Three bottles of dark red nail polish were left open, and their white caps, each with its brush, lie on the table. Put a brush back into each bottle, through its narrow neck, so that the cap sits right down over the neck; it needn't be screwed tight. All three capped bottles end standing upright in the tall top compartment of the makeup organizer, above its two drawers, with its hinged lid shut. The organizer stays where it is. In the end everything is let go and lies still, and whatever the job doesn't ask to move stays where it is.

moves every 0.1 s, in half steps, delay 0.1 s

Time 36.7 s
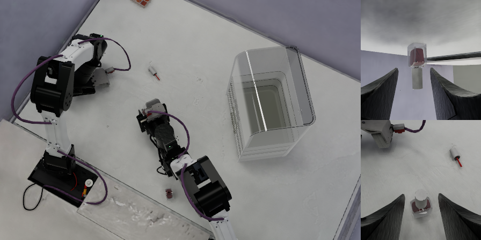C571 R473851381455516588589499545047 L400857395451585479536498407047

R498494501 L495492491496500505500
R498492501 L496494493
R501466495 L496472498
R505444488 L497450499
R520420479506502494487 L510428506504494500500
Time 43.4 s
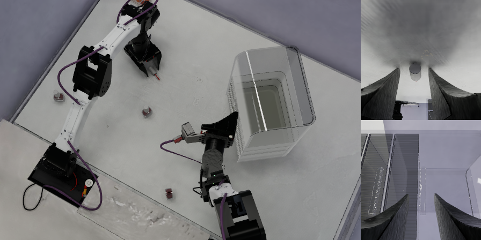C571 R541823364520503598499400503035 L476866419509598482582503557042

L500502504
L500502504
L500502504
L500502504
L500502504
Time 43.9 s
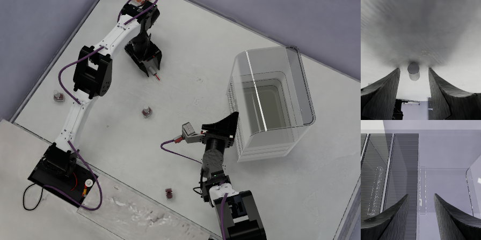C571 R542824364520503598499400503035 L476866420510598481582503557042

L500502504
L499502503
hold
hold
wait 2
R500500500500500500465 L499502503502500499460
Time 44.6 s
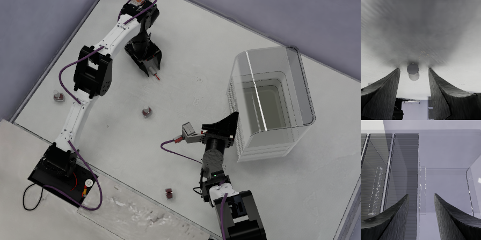C571 R542824364520503598499400503028 L476866420511598481582502557035

R500500500500500500465 L498502501500500500460
R500500500500500500479 L497502499500500500472
R500504500497500499491 L498500497498500501486
R500504500497500499491 L498500497498500501486
R500504500497500499491 L498500497498500501486
R500504500
R500504500
R500504500
R500504500
R500504500
R500504500
R500504500
R500504500
R500504500
R500504500
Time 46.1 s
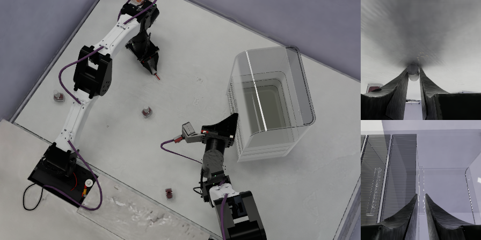C571 R542823364520502598500400502010 L476866420511598481582502557015

R500504500
R500504500
R500504500
R500504500
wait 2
R500504500
R485488497497500511505
R470472496496500521500
R452448493494500538500
R442424492495502551500
R440412493495504556500
R445406493495504559500
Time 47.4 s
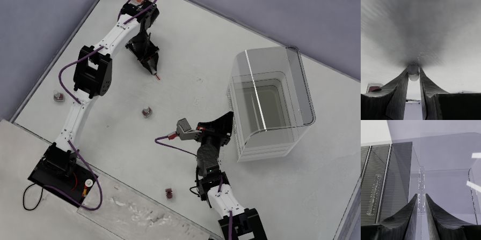C571 R534813363518512598523403508010 L476866420511598481582502557015

R455404494495504559500
R460400495494504561500
R470396496494504561500
R473394497494502561500
R482396497494502561500
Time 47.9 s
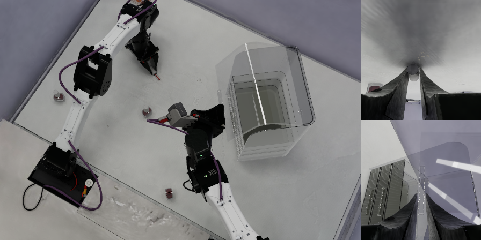C571 R527794363513524596556418512011 L476866420511598481582502557015

R488394495494502561500
R498394497495502563500
R504396500495502563500
R512402505494502561500
R516406512494502561500
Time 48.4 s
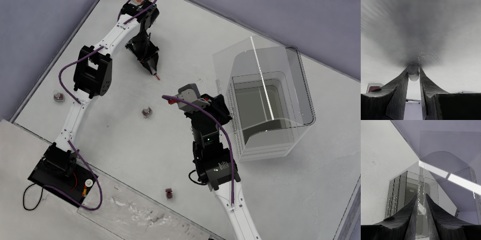C571 R527773362504531595582444515010 L476866420511598481582502557015

R524410514494502561500
R530412515492502562500
R537416516492502562500
R542420517491502561500
R542434517493500555500
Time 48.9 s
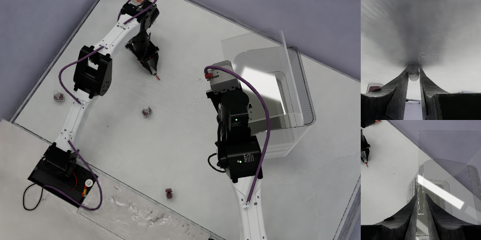C571 R534756363495536593596475515010 L476866420511598481582502557015

R539446519492498551500
R523472517495498535500
R509492516496498521500
R496506514499498510500
R497508515
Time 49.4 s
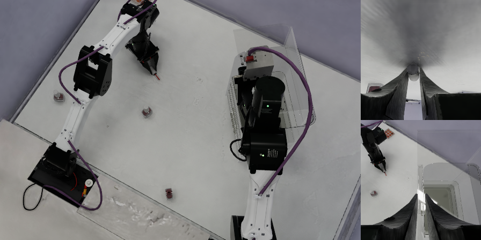C571 R540749363489536592599495514010 L476866420511598481582502557015

R497506515
R497506515
R497506515
R497506515
R497504515
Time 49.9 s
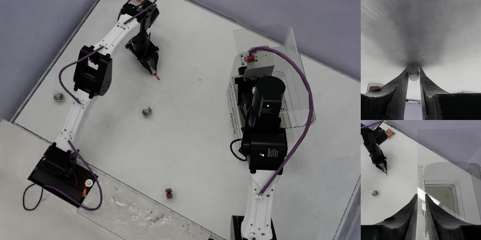C571 R540749363488536592599496514010 L476866420511598481582502557015

R499504514
R499504514
R499504514
R498504513
R500502512
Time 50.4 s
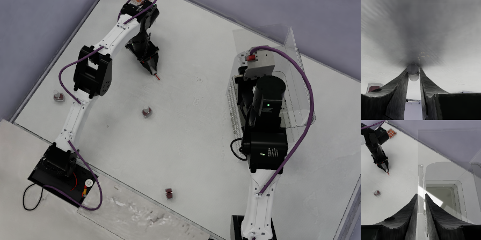C571 R539749364486537592599498515010 L476866420511598481582502557015

R503500510
R505498509
R505498509
R506498506
R505496501
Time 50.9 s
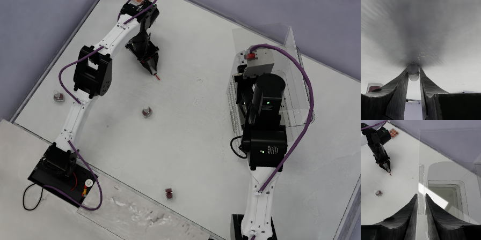C571 R539750365485537592599499516010 L476866420511598481582502557015

R506494499
R505494497
R505494497
R505494497
R505494497
R505494497
R505494497
R505494497 L500478500
R505494497 L501454502
R505496497 L507426489507506500490
R505496497 L516404479513512499490
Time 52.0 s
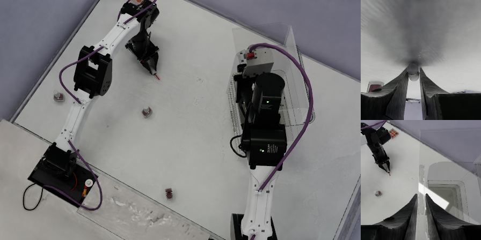C571 R539750365486537592599498516010 L476863420511598481582502557015

R503496498 L526400448522524499490
R503496498 L537388428533536497490
R503496498 L545388402546546492490
R503496498 L552398403557552486490
R503496498 L544418401562552483490
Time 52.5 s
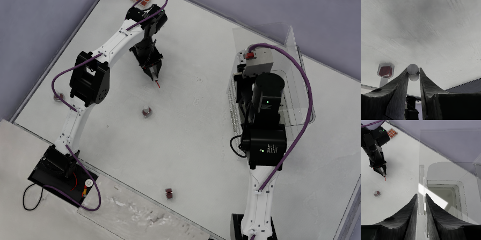C571 R539750365486537592599497516010 L480851403506599489592499539015

R502496496 L541432407567552480490
R501496497 L538444409570552478490
R501496497 L539446408571552475490
R501496497 L538448409571550471490
R501496497 L536450410572550468490
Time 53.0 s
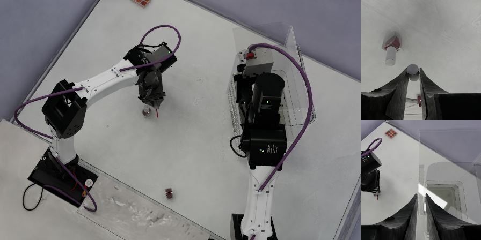C571 R539750365486537592599497516010 L482844376514598517599486501015

R501496497 L530454411570548464490
R501496497 L529454414569548463490
L525456416566546462490
L525456416565544460490
L521458416561544458490
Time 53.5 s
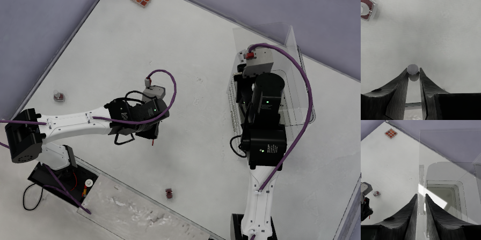C571 R539750365486537592599497516010 L481842350540583539587480454015

L516458415560544456490
L512458417556542454490
L509456416555542452490
L505454416553540451490
L499454415550540450490
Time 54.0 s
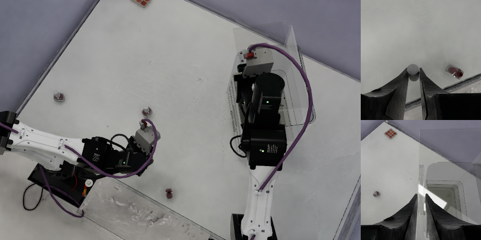C571 R540750365487537592599497515010 L479842331567563540561485422015

L492452414546538448490
L485452414543538447490
L480450426536532449490
L479448436529526453490
L484450456518516459490
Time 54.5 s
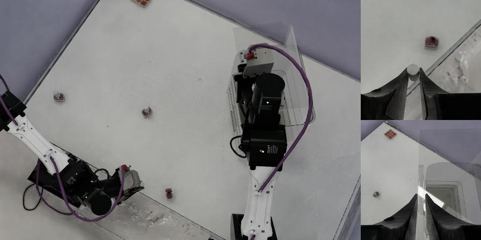C571 R540749365487536592599497515010 L473841311590537525526501403015

L486454469512508465490
L495462487504500475490
L502466499498494480490
L506472506494492485490
L503478505493494488490
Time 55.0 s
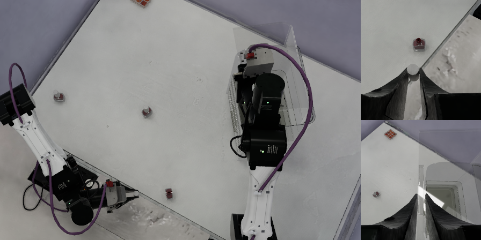C571 R540749365487536592599497515010 L471837307594526521520507402015

L502480503493494488490
L504482502493494488490
L504484502492496491490
L503490501494498494490
L500494500
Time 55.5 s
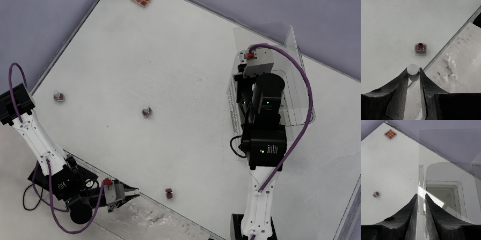C571 R540749365487536592599497515010 L471835307595522523523502403015

hold
hold
L500504500
hold
hold
hold
L499504498
L499504498
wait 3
L530506499
L558510501
L556506500
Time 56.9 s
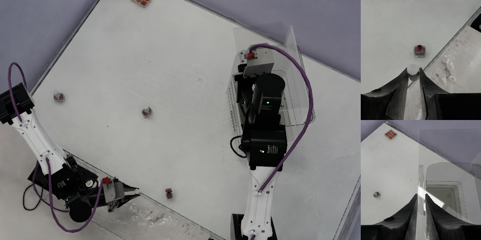C571 R540749365487536592599497515010 L474835309594522524525502403015

L565500493498504497490
L567490484495510491490
L570480490492508486490
L567482492492506486490
L558476485491508484490
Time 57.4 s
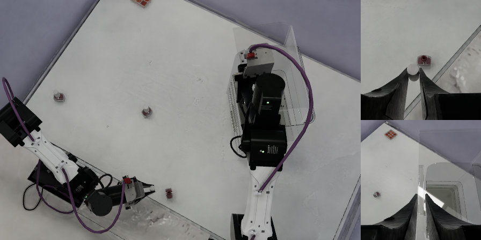C571 R540749365487536592599497515010 L485841311593524526525507404015

L551476484492508486490
L545474486490506487490
L540470486490506487490
L533468485490504487490
L533470485490504487490
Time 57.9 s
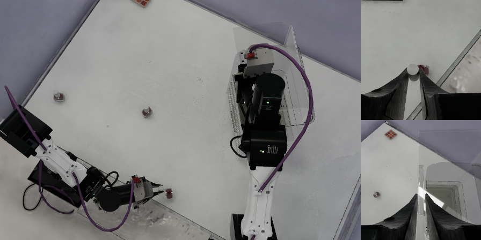C571 R540749365487536592599497515010 L489842311594524525524507403015

L533472485490502487490
L537474488492502486490
L537474488492502486490
L532470488492502486490
L527464487490502487490
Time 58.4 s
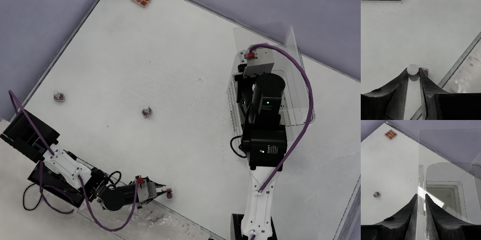C571 R540749365487536592599497515010 L492845312594524524523507403015

L524462486490502487490
L523464487490502487490
L523464487490500487490
L523464487490500487490
L519468489491500489490
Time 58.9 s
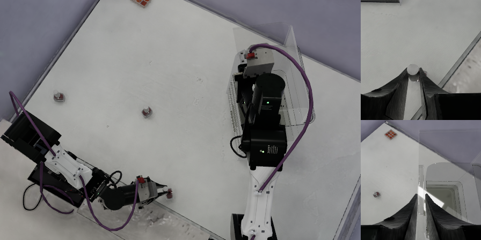C571 R540749365487536592599497515010 L494842310595521523523504403015

L512480493496500493490
L504492500
hold
hold
hold
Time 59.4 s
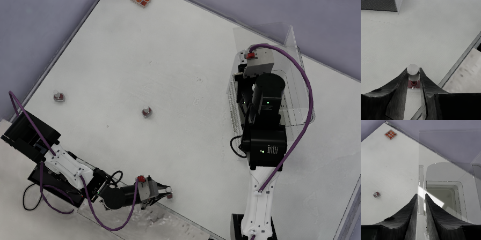C571 R540749365487536592599497515010 L495840310596519523523502403015

hold
L500508500
L500514500503500505490
L498520501504500507490
L498522501504500507490
L497524502505500509490
L497528502505500509490
L497520502504500507490
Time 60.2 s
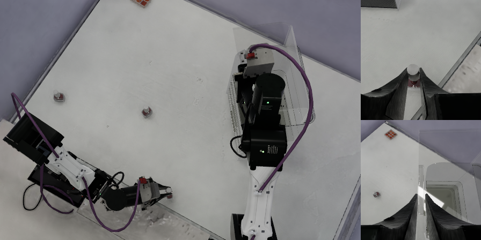C571 R540749365487536592599497515010 L495843310595521523523505403015

L497522502504500507490
L497522502504500507490
L497520502504500507490
L497514502
L497508502
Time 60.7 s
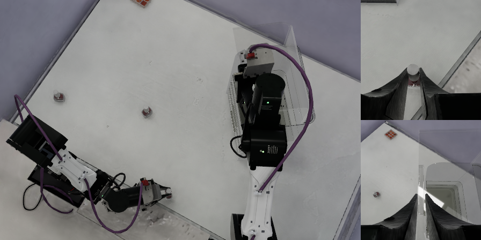C571 R540749365487536592599497515010 L495845310594523523522507403015

L497506502
L497506502
L497506502
L497506502
L497506502
L498504501
L498504501
hold
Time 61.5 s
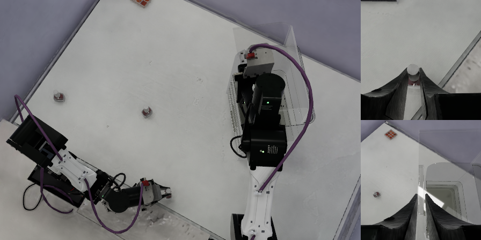C571 R540749365487536592599497515010 L494846310594524523522508403015

hold
hold
L501510502497500495490
L503516501496500493490
L504522502494500490490
L499520505491500489490
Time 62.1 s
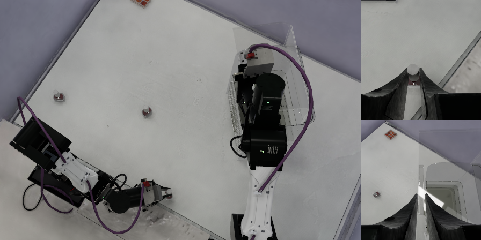C571 R540749365487536592599497515010 L495849310594524524523507403015

L497514506491500489490
L496508505491500489490
L498510504494500490490
L494510506495502491490
L494508506496502493490
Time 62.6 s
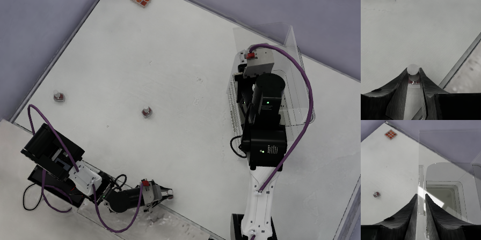C571 R540749365487536592599497515010 L496851310595520523523503403015

L490504506
L491504505
L490504506
L490506506
L491506505
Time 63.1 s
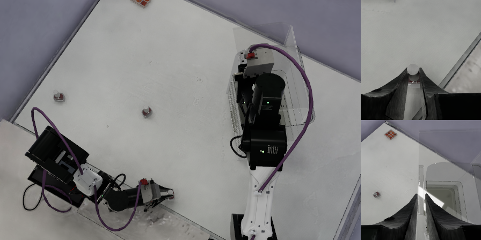C571 R540749365487536592599497515010 L495851310596519522523501403015

L495504503
L497502502
hold
hold
hold
